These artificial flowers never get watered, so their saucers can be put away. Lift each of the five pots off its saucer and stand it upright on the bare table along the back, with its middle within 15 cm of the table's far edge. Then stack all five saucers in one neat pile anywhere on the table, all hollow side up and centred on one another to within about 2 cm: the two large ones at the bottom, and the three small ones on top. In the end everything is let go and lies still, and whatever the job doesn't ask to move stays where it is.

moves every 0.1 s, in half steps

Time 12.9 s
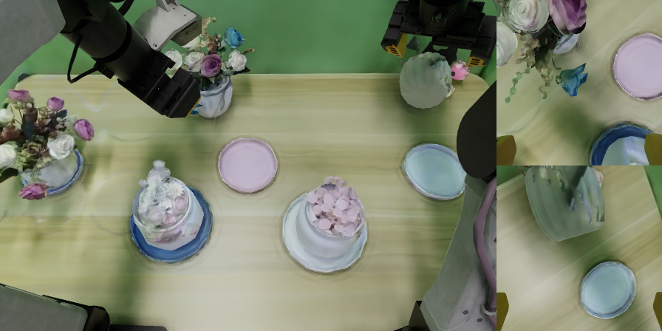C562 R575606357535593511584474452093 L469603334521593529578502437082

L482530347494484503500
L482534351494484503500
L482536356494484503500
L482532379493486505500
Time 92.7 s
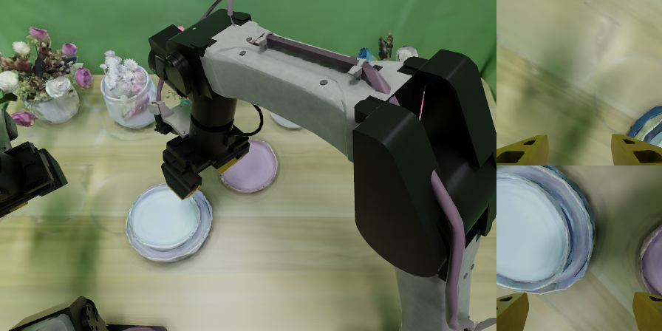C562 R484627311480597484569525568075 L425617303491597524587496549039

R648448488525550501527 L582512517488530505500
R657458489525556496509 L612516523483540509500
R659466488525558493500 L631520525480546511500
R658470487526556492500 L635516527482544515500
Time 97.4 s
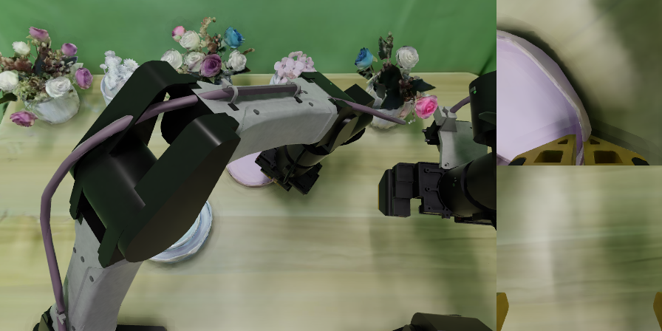C562 R562617298502597526600500492093 L511647322475596516578530444003

L505426499499498495498
L507416504501498494498
L506430506504498493498
L514440512509498489498
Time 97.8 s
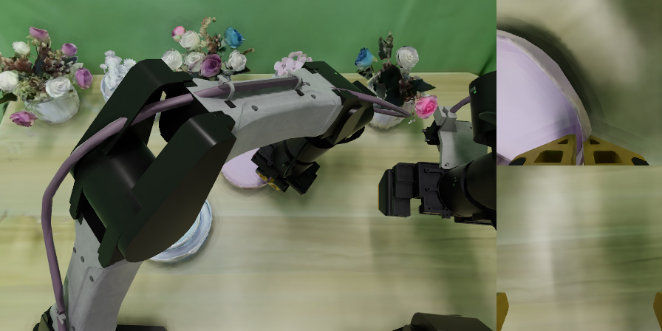C562 R562617298502597526600500492093 L509643320470595511576530443003

L519446515511498485498
L519446515511498485498
L519446515511498485498
L517446514511498485498
L515452513510498487498
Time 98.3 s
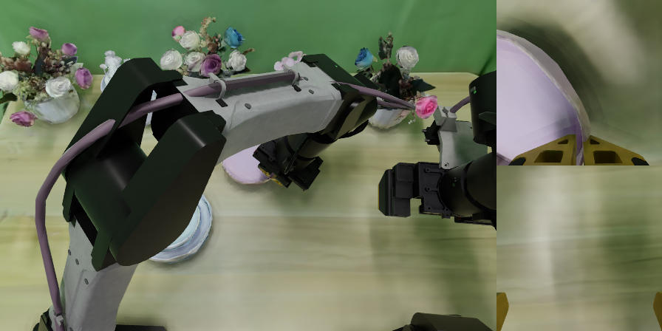C562 R562617298502597526600500492093 L511639321474596513578529444003

L508468509507498492498
L502490504
L497504501
L496506500
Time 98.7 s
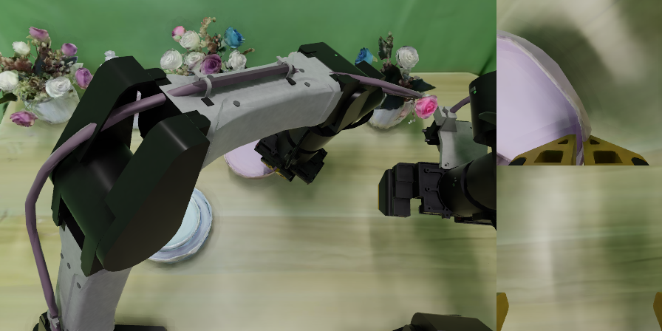C562 R562617298502597526600500492093 L512635322477596515579528445003

L497506501
L497504501
L496506500
L497504501
L498504499
L498504499
L498504499
L498504499
L480494486499498502498
L463482472499494502498
L430458446499490502498
L409432429501486498498
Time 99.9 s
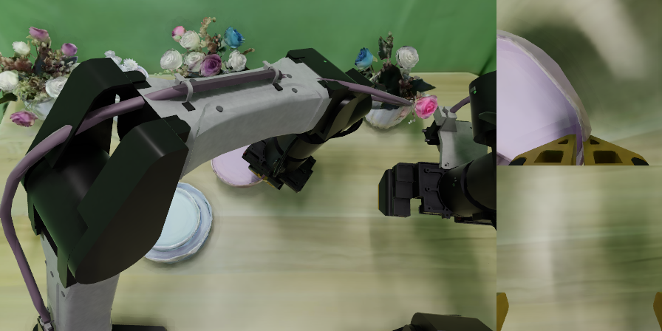C562 R562617298502597526600500492093 L504633316474596513579529446003

L395418418503482495498
L388420417503480495498
L391434421502478497498
L400446426501480498498
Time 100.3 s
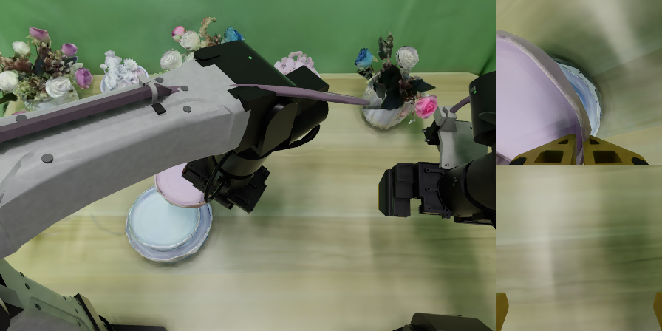C562 R562617298502597526600500492093 L486618302474596512584528454003

L426472444501484498498
L447492460501488498498
L467526477498492499498
L478548483496494502498
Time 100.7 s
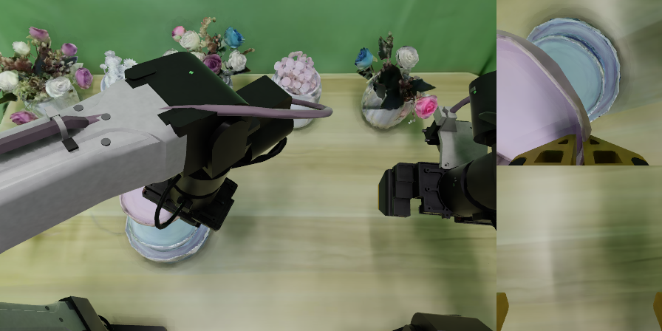C562 R562617298502597526600500492093 L478617296474596511587528459003

L487540490
L492522493
L497512498
L497510498
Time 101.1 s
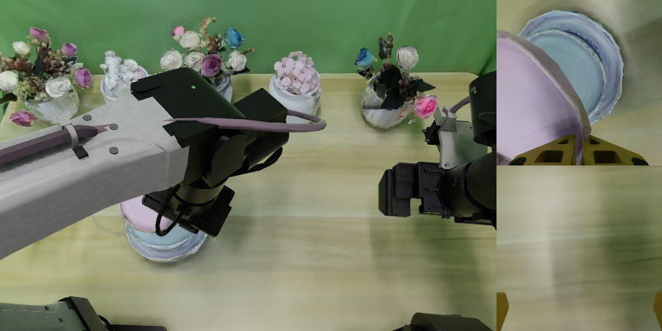C562 R562617298502597526600500492093 L477620295473596510587528459003

L497510498
L497510498
L497506498
hold
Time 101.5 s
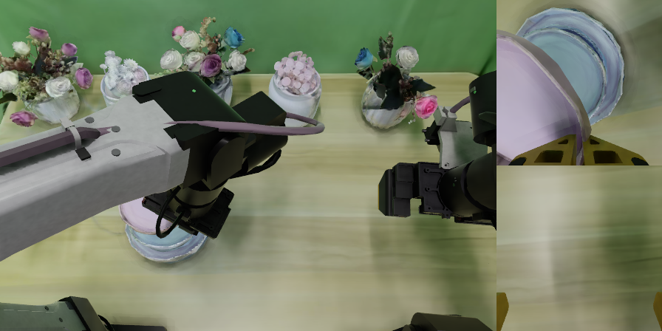C562 R562617298502597526600500492093 L476621295473596510587529460003

hold
hold
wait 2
L500518496
L500538493
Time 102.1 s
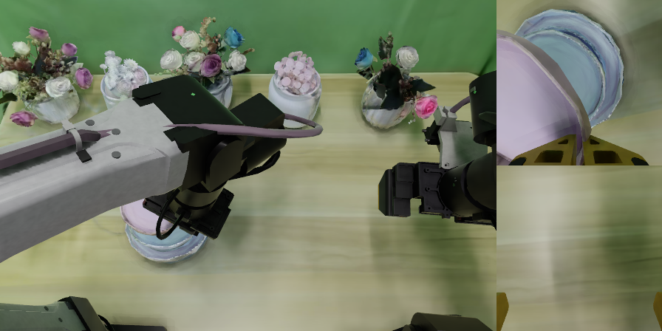C562 R562617298502597526600500492093 L476623295474596510587528460003

L496558486
L496568486
L497558489
L499546490
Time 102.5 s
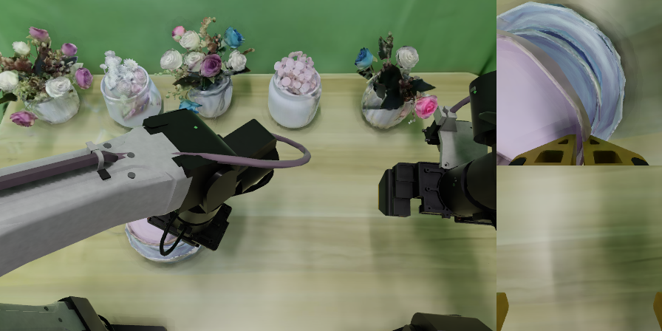C562 R562617298502597526600500492093 L476632294475596511588527462003

L501528491
L501516491495502504498
L501510494
L503508495
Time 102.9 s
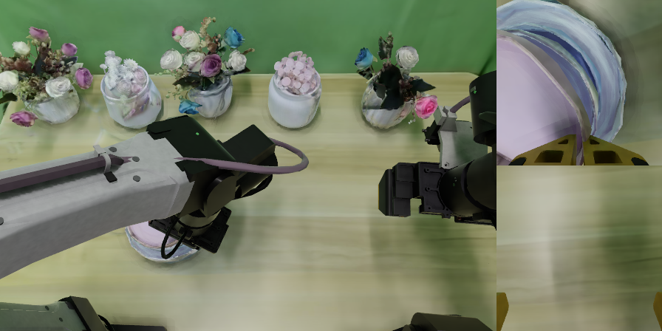C562 R562617298502597526600500492093 L475634294475596510589527462003

L503508495
L503508495
L503506495498504503514
L502502497499502502513
L501502498499502502509
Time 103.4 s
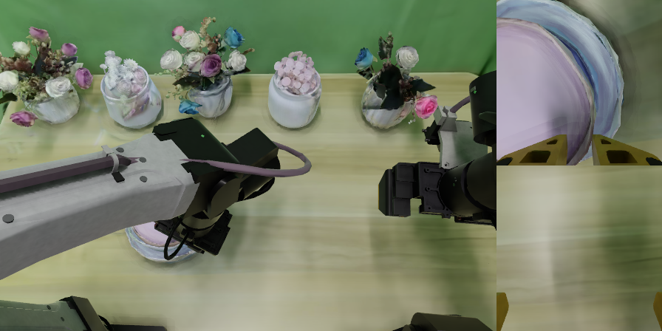C562 R562617298502597526600500492093 L476635293474596510588528461015

hold
L515474506504500498500
L530448513507500492500
L540414511508500491500
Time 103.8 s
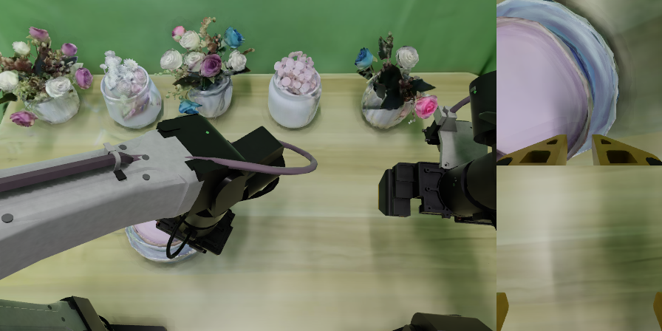C562 R562617298502597526600500492093 L477631293473596510587528460015

L541394505508500491500
L526410494503498495540
L513432489501498498540
L507460492502498497540
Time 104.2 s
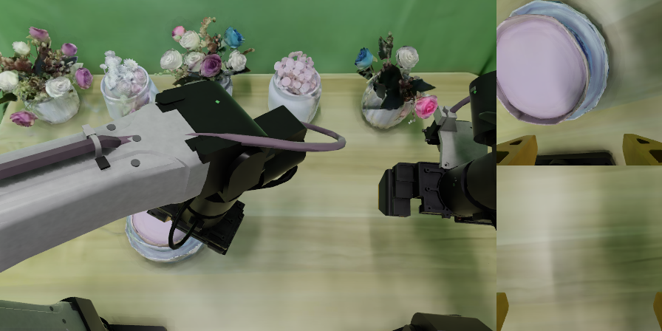C562 R562617298502597526600500492093 L480620291472596509587529459060

L509474501503498495540
L510480503506498494528
L507480504506498494509
L507482504505498496500
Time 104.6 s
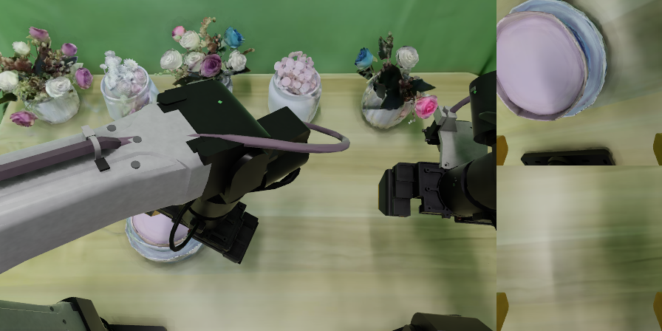C562 R562617298502597526600500492093 L480619291472596509587529460094

L506482506503498495500
L504484505503500495500
L502490504
L499492502
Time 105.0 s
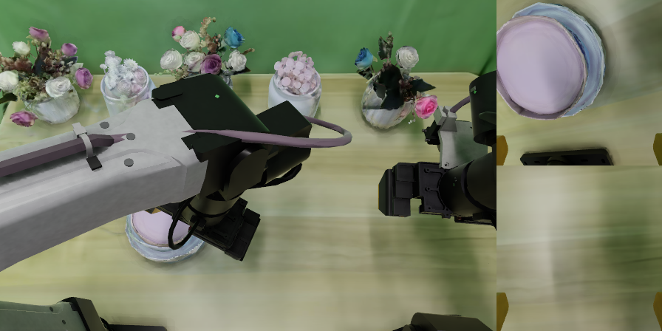C562 R562617298502597526600500492093 L481618291473596510588528461094

L499496502
hold
hold
hold
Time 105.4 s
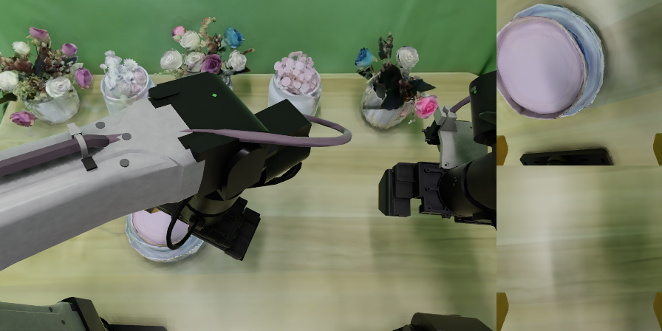C562 R562617298502597526600500492093 L481617291474596510588528461094

hold
hold
hold
hold
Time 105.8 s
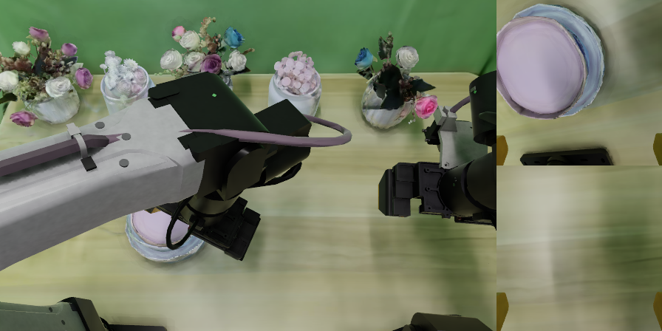C562 R562617298502597526600500492093 L481617291474596510588528461094

hold
hold
hold
hold
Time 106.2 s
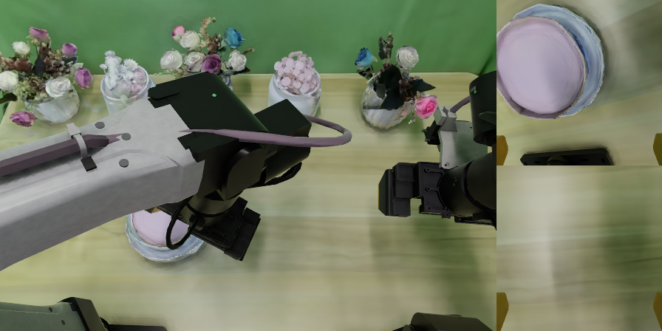C562 R562617298502597526600500492093 L481617291474596510587528460094

hold
hold
hold
hold
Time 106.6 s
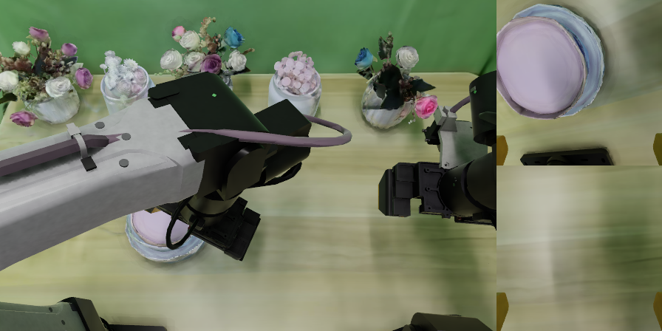C562 R562617298502597526600500492093 L481617291474596510587528460094

done
